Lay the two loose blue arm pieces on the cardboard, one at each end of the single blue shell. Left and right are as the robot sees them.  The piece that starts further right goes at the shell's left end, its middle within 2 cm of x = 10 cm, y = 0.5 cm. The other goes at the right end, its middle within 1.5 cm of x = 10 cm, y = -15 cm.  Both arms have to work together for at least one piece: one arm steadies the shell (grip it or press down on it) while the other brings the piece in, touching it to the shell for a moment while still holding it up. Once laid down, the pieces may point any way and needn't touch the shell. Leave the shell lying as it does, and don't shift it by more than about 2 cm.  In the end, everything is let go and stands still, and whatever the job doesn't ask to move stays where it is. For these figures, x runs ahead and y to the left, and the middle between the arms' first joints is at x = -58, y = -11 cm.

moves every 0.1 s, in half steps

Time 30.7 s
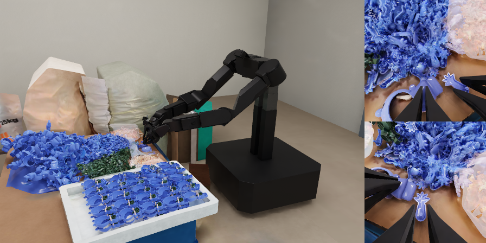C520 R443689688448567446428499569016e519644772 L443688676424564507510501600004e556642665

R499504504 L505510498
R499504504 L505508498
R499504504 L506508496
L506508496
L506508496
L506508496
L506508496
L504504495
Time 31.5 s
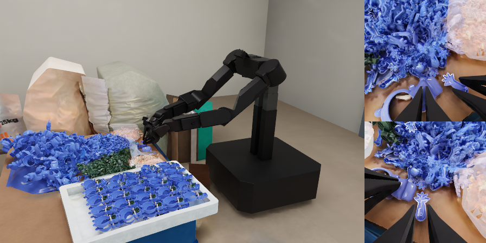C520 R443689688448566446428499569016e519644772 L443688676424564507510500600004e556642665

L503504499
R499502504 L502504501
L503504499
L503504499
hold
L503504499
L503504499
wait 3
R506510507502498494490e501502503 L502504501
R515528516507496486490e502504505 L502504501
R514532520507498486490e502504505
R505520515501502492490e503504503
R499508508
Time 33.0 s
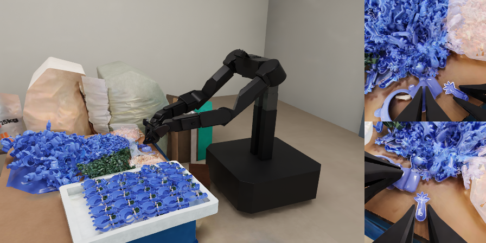C520 R446693689454572447426501567016e519644772 L443688676424564508510500600004e556642665

R497504508
R498506510
R499506508
R497504508
R497504508
R498506510
R499506508
R498506510
R497504508
R497504508
R497504508
R499506508
R498506510501502498514 L496494500500500504500
R497504508501502498513 L491488501501500509500
R496500505498502499510 L487466501501500509500
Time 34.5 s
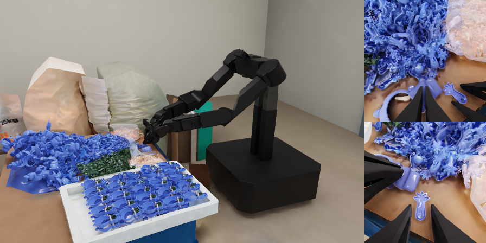C520 R446693689454572448426501567027e519644772 L443688676422562508509499600004e556642665

R495498502497502503500 L484446498500500506500
R492492499494502504500 L491418497499500497500
R491486497492500505500 L500396494498500489500
R492468499488502508500 L505392487499498497500
R492454504488502508500 L508408477499496504500
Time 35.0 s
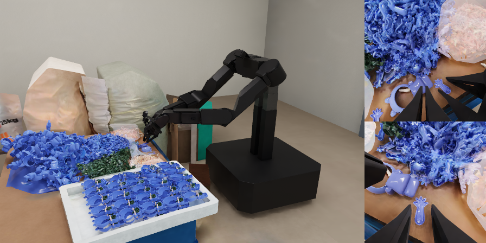C520 R444691688452568445426502567027e519644772 L446677678430571508510499599004e557642664

R507440533493510508500 L511440481
R522438561498520506500 L509462488e510500478
R531448561497516508500 L502472488e503492480
R528456546497512508500 L495476483494500504500
R516458527495508507500 L493478489
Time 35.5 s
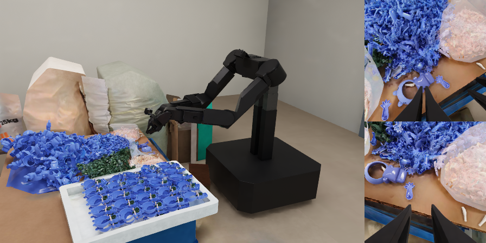C520 R448681700443567452436500577027e525653783 L448672676429570507509498600004e560644660

R510464519495504507500 L492478493
R505484517 L492476493
R501496513 L492476493
R498500512 L492476493
R498498510 L492476493
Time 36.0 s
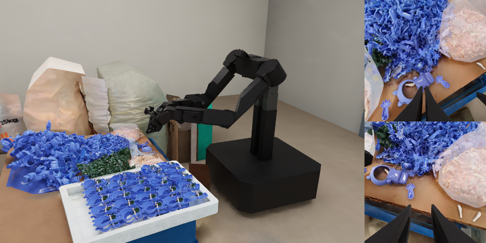C520 R450677701441565452437500578027e526654785 L448672676429570507509498600004e560644660

R498498510 L492476493
R498498510 L493480491
R498498510 L495486492
R498498510 L496488492
R499498508 L496486494
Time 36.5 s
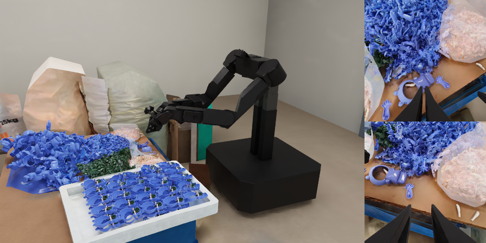C520 R450677702440564452437500578027e526654786 L448671676429570507509498600004e560644660

R500500504 L495486496
L496488494
L496488494
L494488493
L496490494
L496490494
L494488493
L496490494
L496490494
L496490494
L496490494
L496490494
L496490494
L495492496
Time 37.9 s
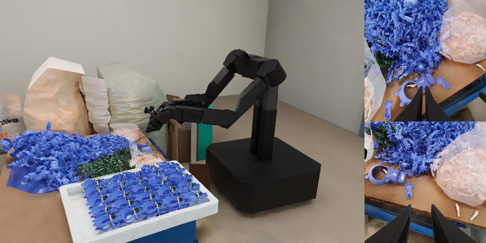C520 R450677702440564452437500578027e527655786 L448670676428570507508499600004e560643660

L496496499
hold
hold
hold
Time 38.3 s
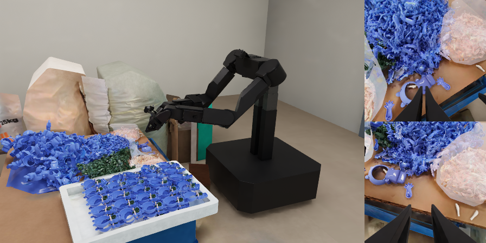C520 R450677702440564452437500578027e527655786 L448669675428569507508499600004e559643660

done
